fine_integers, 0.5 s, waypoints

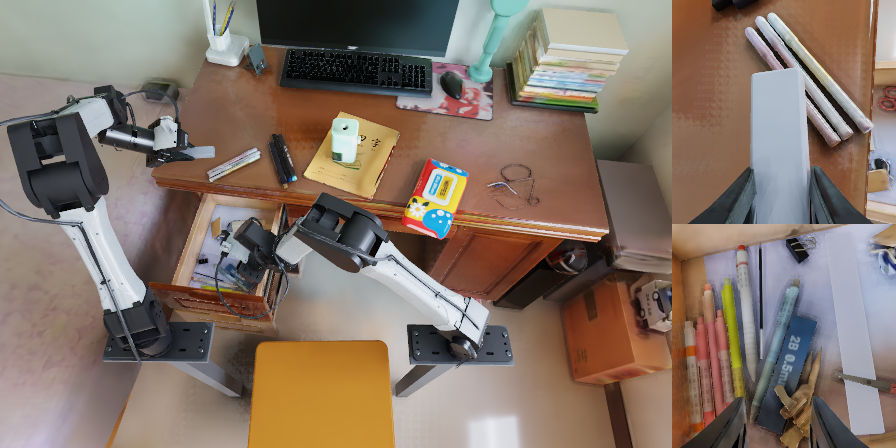R 235 198 -155, 14 60 -79, 95 -30 -6, 33. L 442 313 71, 29 -68 -68, -94 -5 -35, 27. Camera -190 -44 824, 50 -1 -87, 1 -100 1
23482,19791,-15479,-21331,-15251,-6790,3275,44159,31337,7141,17893,-19644,10949,2681

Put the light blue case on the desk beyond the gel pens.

22623,23526,-18790,-20254,-16158,-6525,3178,51274,31994,5257,17222,-19970,10886,1116
